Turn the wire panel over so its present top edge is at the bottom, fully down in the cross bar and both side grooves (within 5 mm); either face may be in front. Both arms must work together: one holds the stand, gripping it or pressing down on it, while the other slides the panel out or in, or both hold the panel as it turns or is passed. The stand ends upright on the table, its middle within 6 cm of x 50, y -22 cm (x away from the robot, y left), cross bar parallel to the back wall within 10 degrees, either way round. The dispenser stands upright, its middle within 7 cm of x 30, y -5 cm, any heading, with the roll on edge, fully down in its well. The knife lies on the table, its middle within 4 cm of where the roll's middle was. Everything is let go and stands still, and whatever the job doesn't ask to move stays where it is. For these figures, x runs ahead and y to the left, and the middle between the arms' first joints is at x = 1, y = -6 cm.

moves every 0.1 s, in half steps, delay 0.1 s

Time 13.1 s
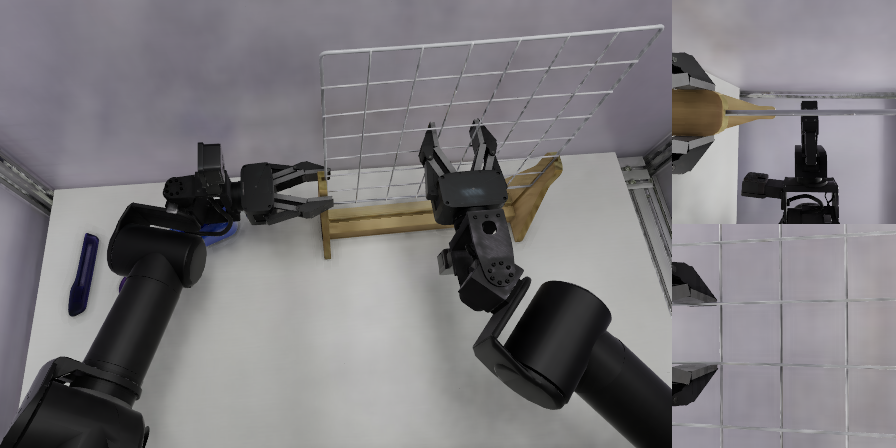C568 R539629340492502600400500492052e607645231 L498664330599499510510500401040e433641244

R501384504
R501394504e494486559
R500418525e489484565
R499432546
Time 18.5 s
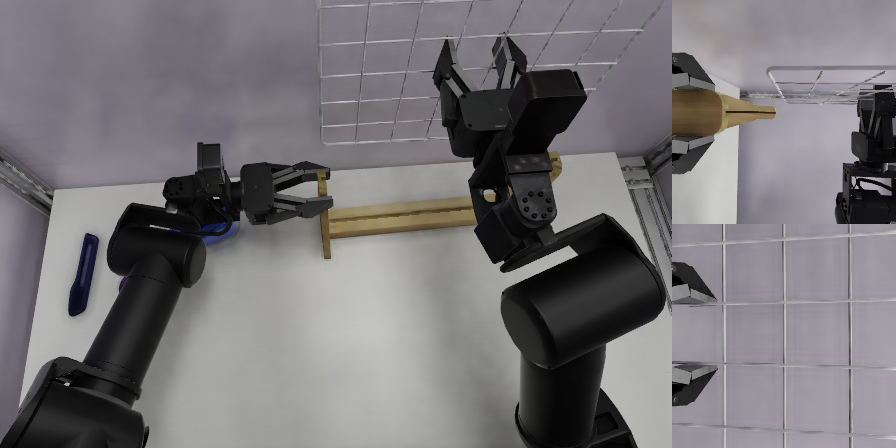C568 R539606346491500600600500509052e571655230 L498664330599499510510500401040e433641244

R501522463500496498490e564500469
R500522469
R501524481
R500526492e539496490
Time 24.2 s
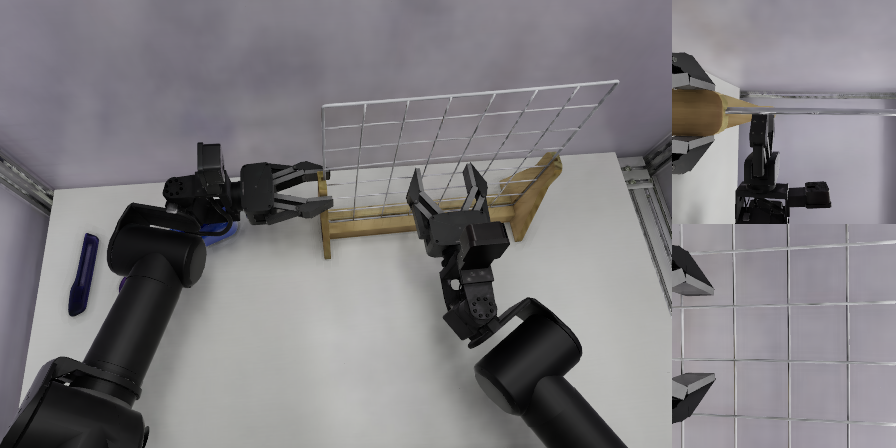C568 R540656333489500599599500511070e597650210 L497663330599499510510500401042e432641244

R515512455 L479500497500498500530
R529516466496500499500 L466504494499498504524
R547518465 L446504491500498506515
R562530466494500500500 L432508492495496514510
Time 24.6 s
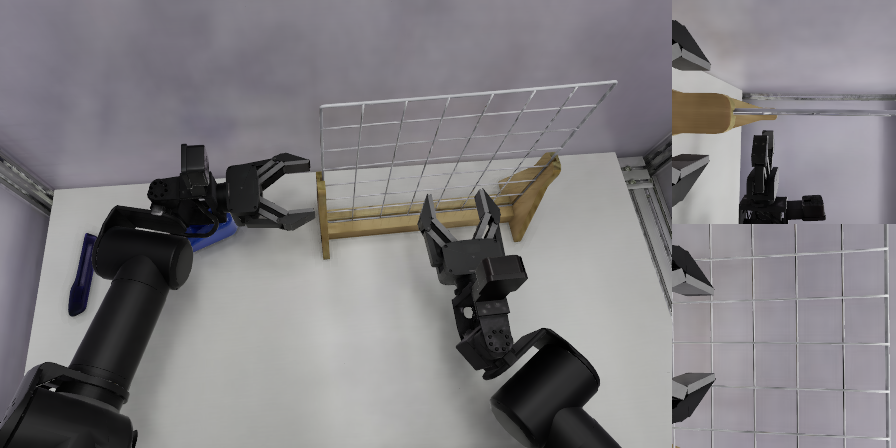C568 R546659324489501599599500511070e602646202 L489663330599502512512500401082e428640242

R566536475491500498500e527472460 L440512490493494520500
R548524486e515482471 L461508493496496516500
R549524483 L465508490495494520500
R557530481496500499500 L459514492490492527500
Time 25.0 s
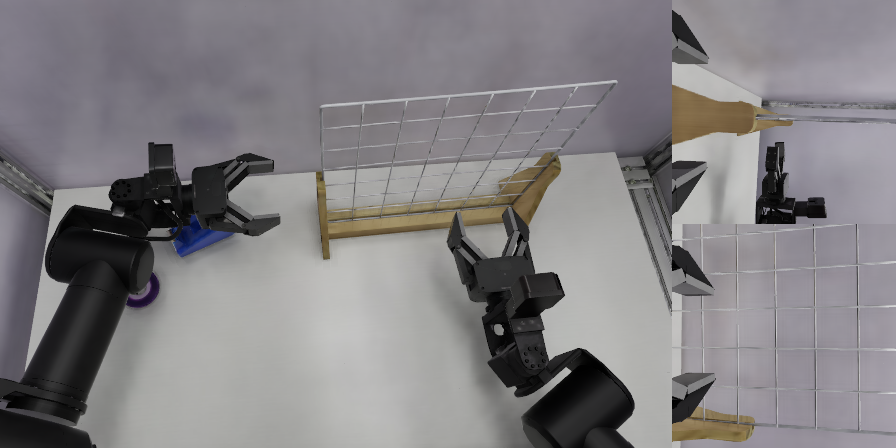C568 R556663320489504599599501511070e608642196 L479665329597515517517497402085e418637238

R550530485493500498500 L463510491493496522500
R546524486 L465510490493494522500
R550526485496500499500 L454514489491490529500
R546528486493500498500 L441516488490490533500
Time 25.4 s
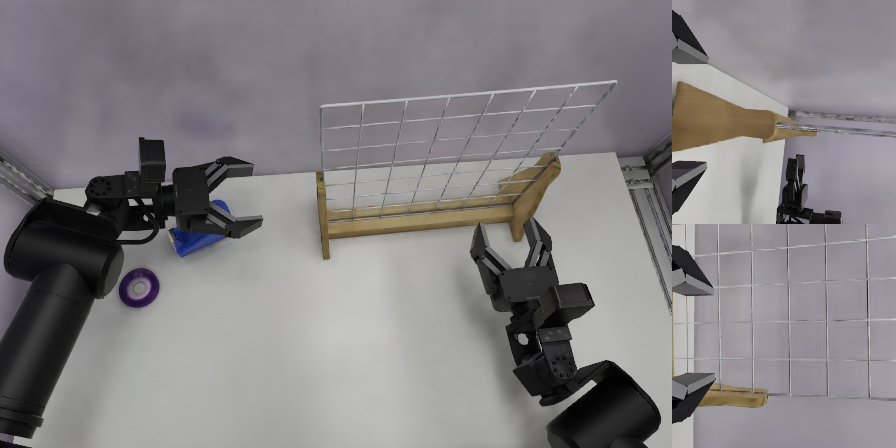C568 R566668318489507599599501511070e612638193 L469667328591534522525495403085e409632233

R532518490 L443516487488490534500
R516508496e497498488 L444514489488490534500
R506506499e494502491 L442510492490490535500
R502504500 L442512492490490535500
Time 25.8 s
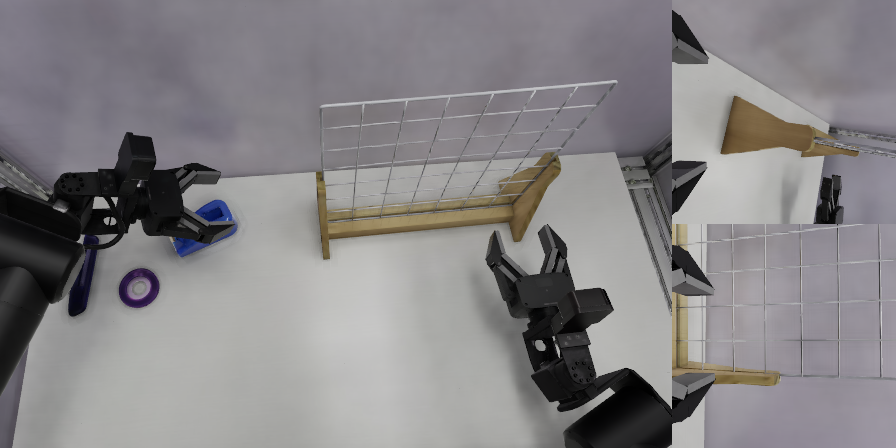C568 R570670317488508599599500512070e613636192 L456671327578557526535495406085e401625229

L442512492490490533500e482476492
L446512491489490532500e487482497
L455506493490492527500
L464504497495494520500
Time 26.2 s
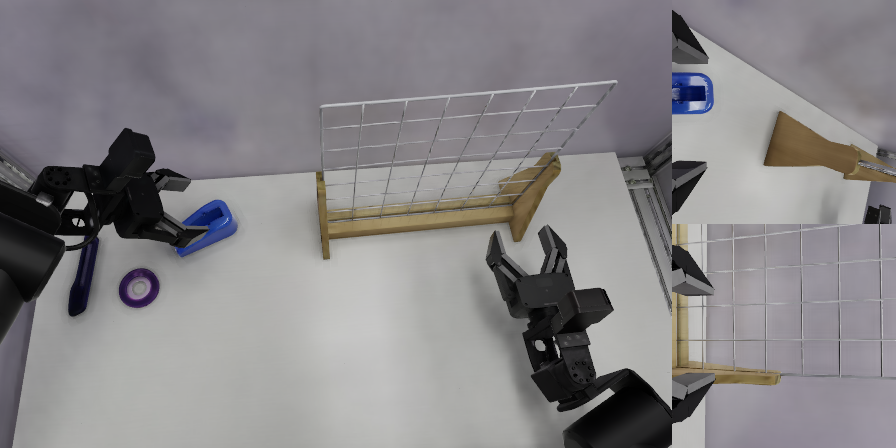C568 R570670317488508599599500512070e613636191 L444673325561575526543496410085e397620228

L474504496496496517500
L476508496494496516500
L481504497495496514500
L484504496496498509500
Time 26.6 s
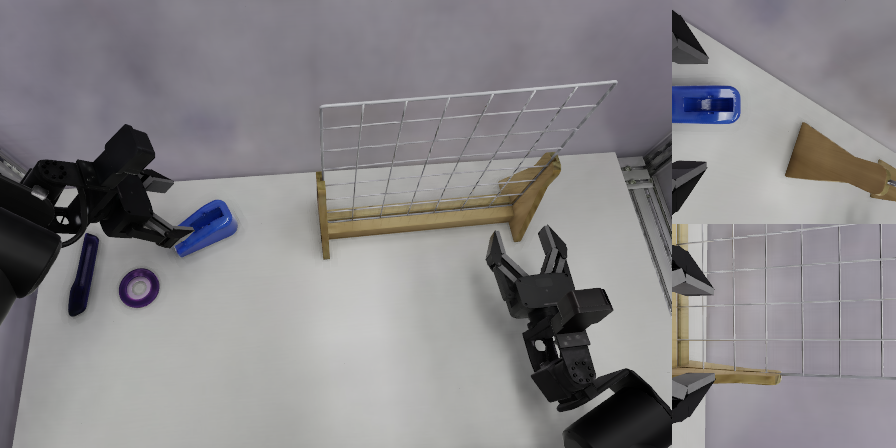C568 R570670317488509599599500512070e613636191 L439674325551582526547498412085e396617229

L487504497498498509500
L491504498498498507500
L493504498497500505500
L493504498497500505500
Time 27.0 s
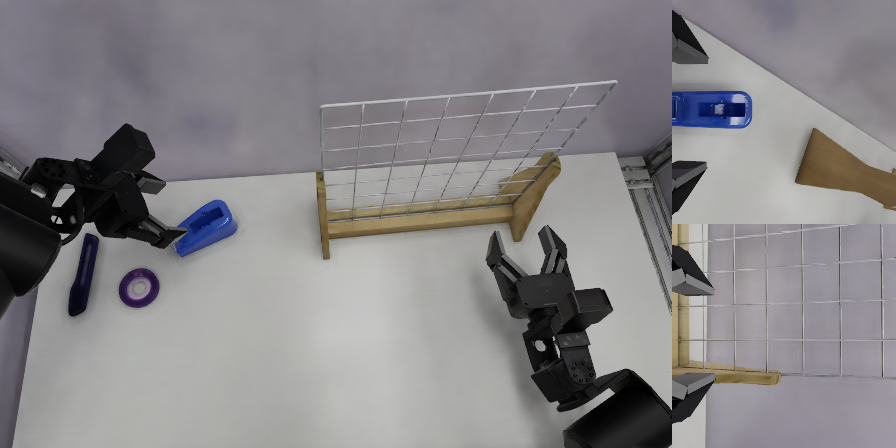C568 R570670317488509599599500512070e613636191 L437674325547584525548499412085e395616229

L491504496498498507500
L489504497498498507500
L496502499
hold
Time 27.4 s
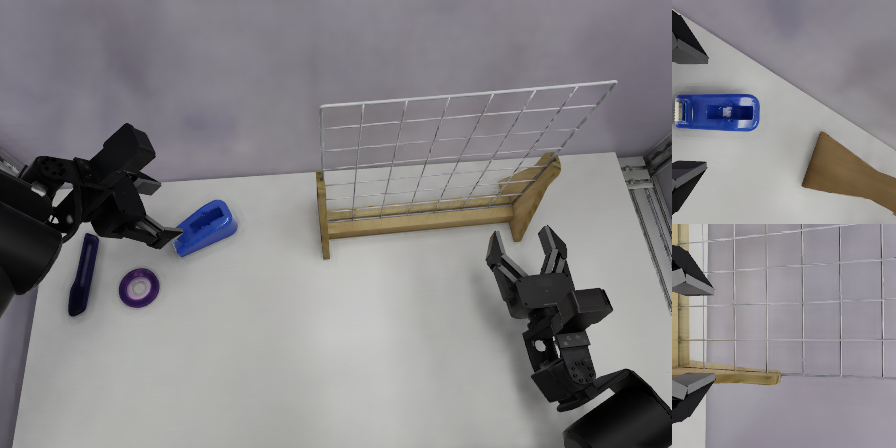C568 R570670317488509599599500512070e613636191 L435675324544586525549500413085e395616230

L501502498
L501504498
L501504498
L501504498
L501504498
L501504498
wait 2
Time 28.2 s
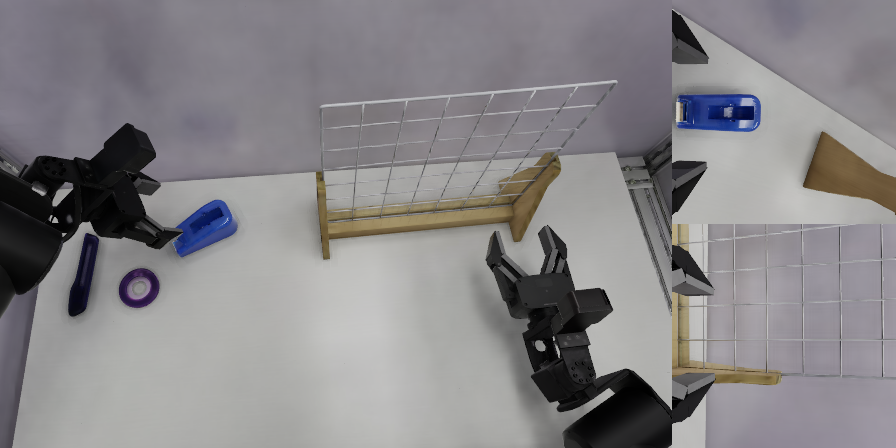C568 R570670317488509599599500512070e613636191 L435675324544587524549500413085e396617230

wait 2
L512524505
L521550511
L530568511500500500494
L528570512500498500494
L520556507
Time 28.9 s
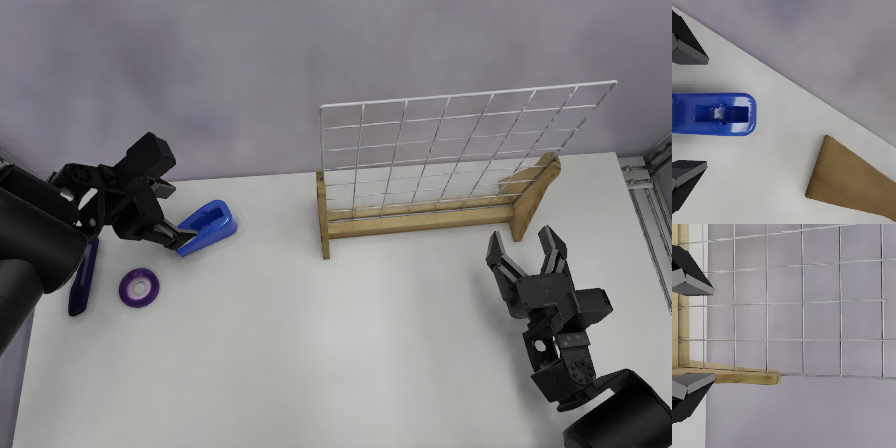C568 R570670317488509599599500512070e613636191 L439686327543587526550501413081e400621232

L516550504
L510550506
L509550502
L504544501
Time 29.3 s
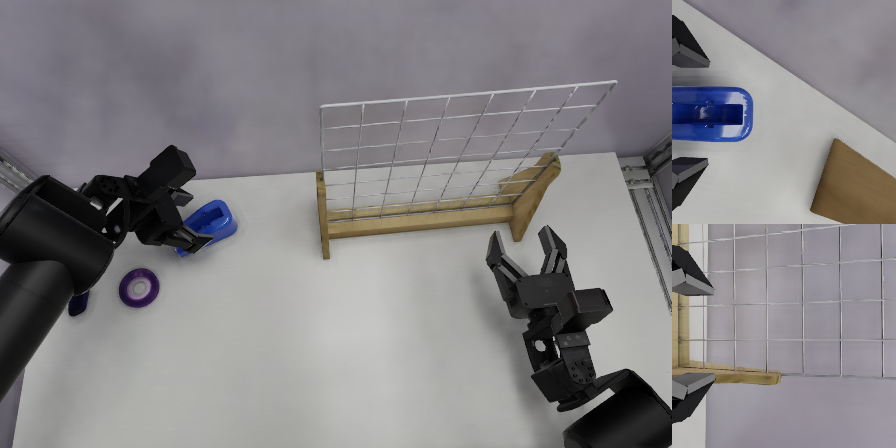C568 R570670317488509599599500512070e613636191 L442696328543587525550501413080e403625234

L502526500
L502518500
L502514501
L502510500500500500460
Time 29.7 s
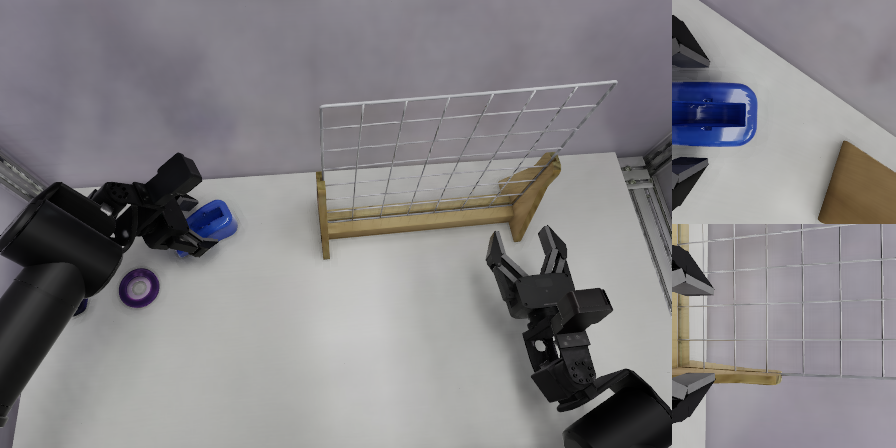C568 R570670317488509599599500512070e613636191 L442700329543587525550501413080e405627235

L502504500500500500460
L500502500500500500460
L500502500500500500460
L500502500500500500460
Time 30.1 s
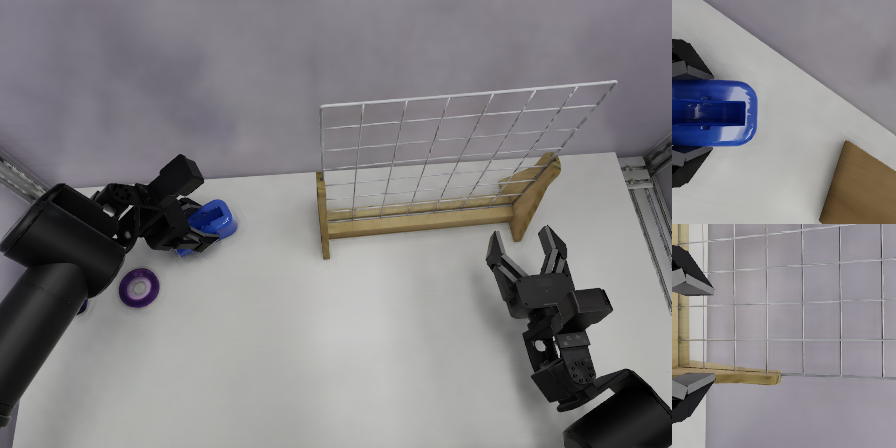C568 R570670317488509599599500512070e613636191 L442700329543587525550500413056e405627235

L500502500500500500460
L500486500
L500472500
L500464502
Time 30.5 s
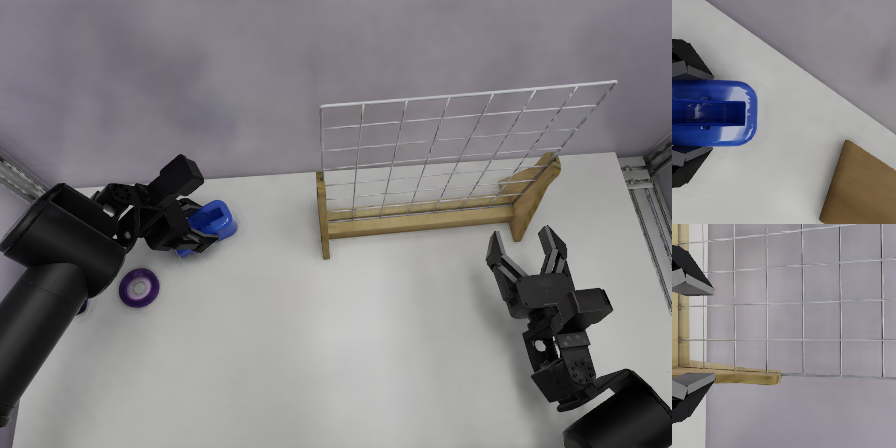C568 R570670317488509599599500512070e613636191 L442699328543587524550499413056e405626235

L498462507
L498474507
L498486507
L499492504
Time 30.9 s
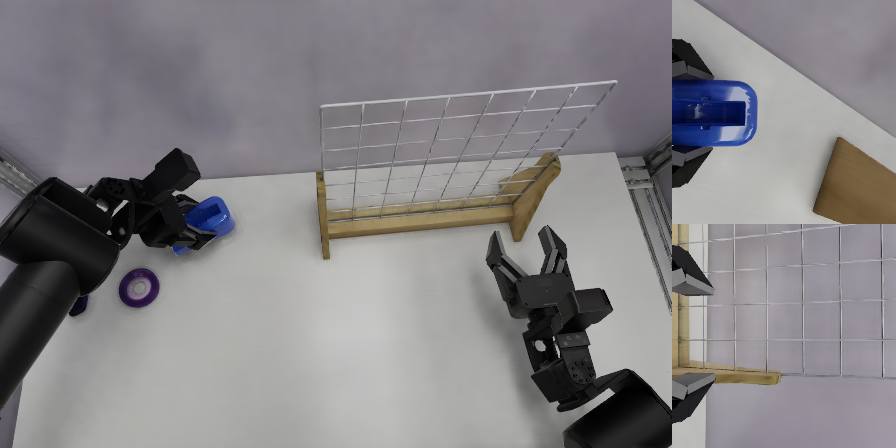C568 R570670317488509599599500512070e613636191 L442696328543587524549500413056e404625234

L499492504
L499492504
L499492504
L499492504
L499494504
L500496502
hold
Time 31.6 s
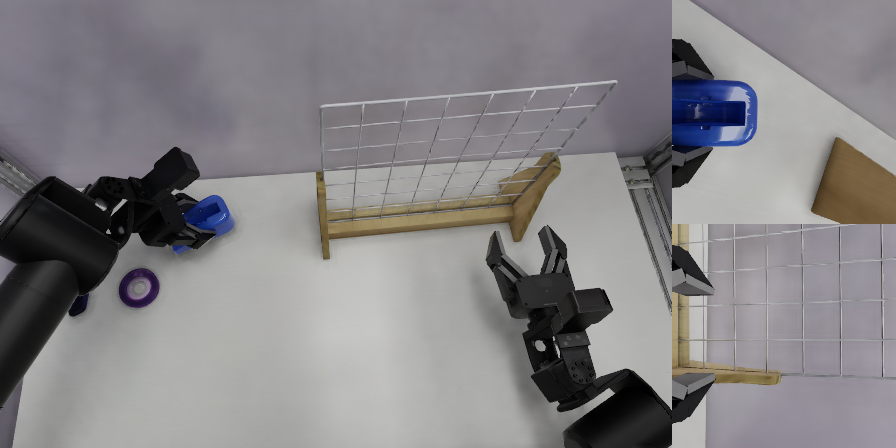C568 R570670317488509599599500512070e613636191 L442695328543587525549500413056e404625234

hold
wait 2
L517500487500510500490
L534500473500520500490
L553502458498530500490
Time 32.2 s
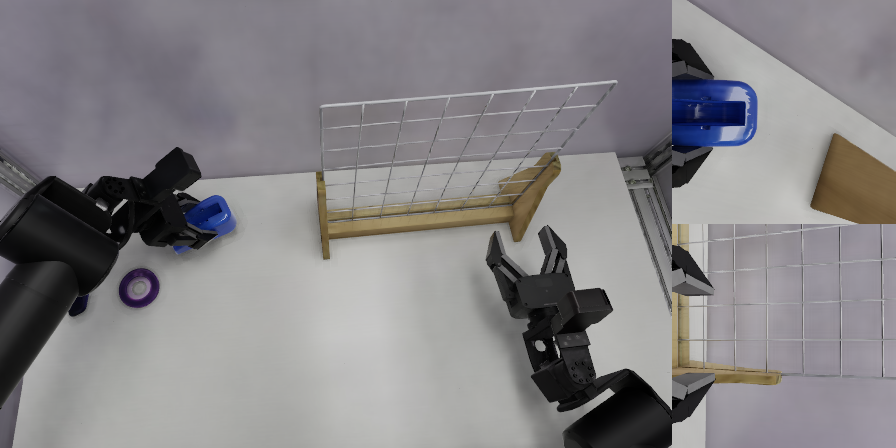C568 R570670317488509599599500512070e613636191 L445694326545586523544501410056e403625234

L558504452498534500490
L545502466500526500490
L543500466500526500490
L549500459500530500490
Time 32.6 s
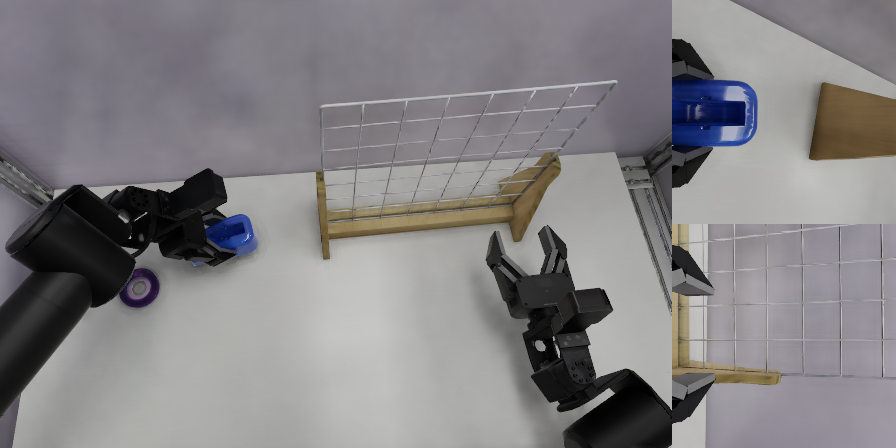C568 R570670317488509599599500512070e613636191 L455694319548587513525500403056e403625234

L545502466500526500490
L545502464500526500490
L554500460500532500490
L548502463500526500490
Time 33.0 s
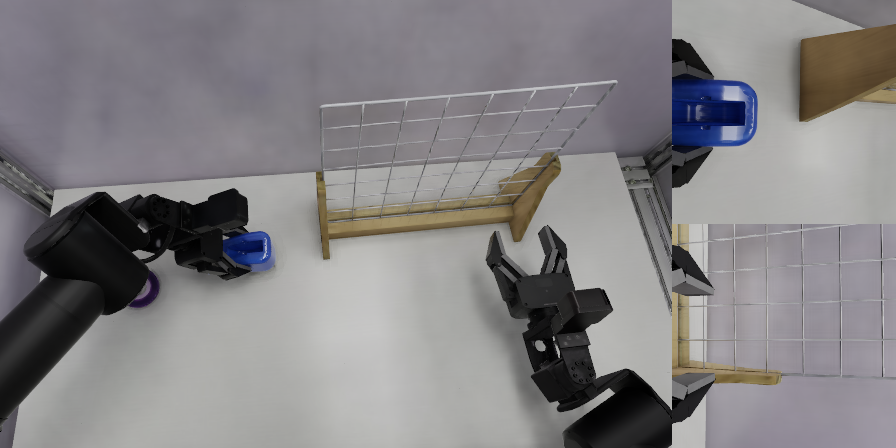C568 R570670317488509599599500512070e613636191 L464694311550587503505500400056e403625234

L547502465500526500490
L554502460500532500490
L549500465500526500490
L546502464500526500490
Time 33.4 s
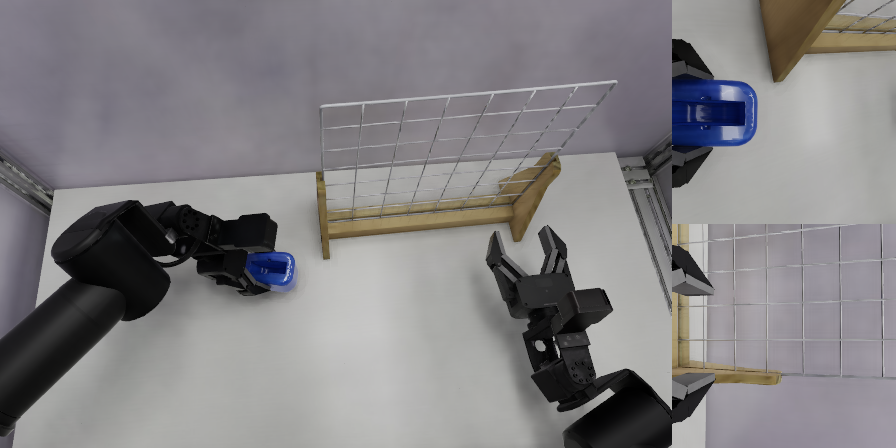C568 R570670317488509599599500512070e613636191 L474694304549587494487500401056e405626236

L553502458500532500490
L549504465498526499490
L547502465500526498490e521516509
L552504460500530500490e523518511
